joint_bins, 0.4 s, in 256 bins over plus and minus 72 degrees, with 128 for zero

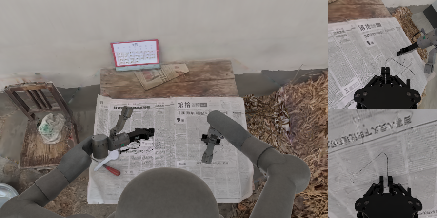R joints 65 30 -99 -63 -31 -33 56, 460 -202 14, 1 0 -100, 27 96 0, 10. L joints -32 55 59 -100 -87 22 -4, 456 77 175, 48 -73 -48, -50 -68 54, 1. Camera 19 -3 1293, 44 2 -90, 3 -100 -1

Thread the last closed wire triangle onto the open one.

128 128 128 128 129 128 129 0 128 128 128 128 128 128 128 0
